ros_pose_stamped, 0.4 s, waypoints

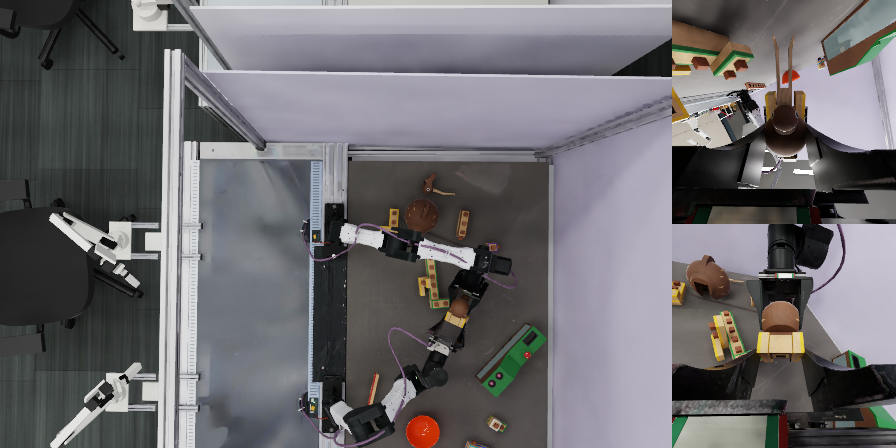R 400 12 154, 40 91 -6, 87 -36 34, 63. L 421 64 157, -11 -81 -58, 87 -36 33, 54. Camera 56 289 2009, -3 2 -100, 100 1 -3
right_pose: {position: {x: 0.4004, y: 0.0119, z: 0.1537}, orientation: {x: -0.532, y: -0.498, z: -0.629, w: 0.270}}
right_gripper: {position: 0.0630}
left_pose: {position: {x: 0.4206, y: 0.0639, z: 0.1565}, orientation: {x: 0.778, y: 0.431, z: -0.274, w: 0.366}}
left_gripper: {position: 0.0538}

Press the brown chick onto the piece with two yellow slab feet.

right_pose: {position: {x: 0.4045, y: 0.0118, z: 0.1669}, orientation: {x: -0.520, y: -0.493, z: -0.645, w: 0.265}}
right_gripper: {position: 0.0218}
left_pose: {position: {x: 0.4182, y: 0.0669, z: 0.1453}, orientation: {x: 0.781, y: 0.447, z: -0.274, w: 0.340}}
left_gripper: {position: 0.0128}
